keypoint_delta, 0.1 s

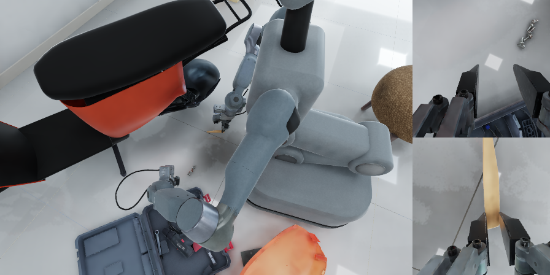R 106 1194 751, -13 99 0, -1 -1 100, 14. L -163 1095 410, 1 85 53, 100 0 -1, 36. Camera 1244, 0 86 51, 100 -1 0

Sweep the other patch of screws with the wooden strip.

R532500517504499511502500483 L500500500
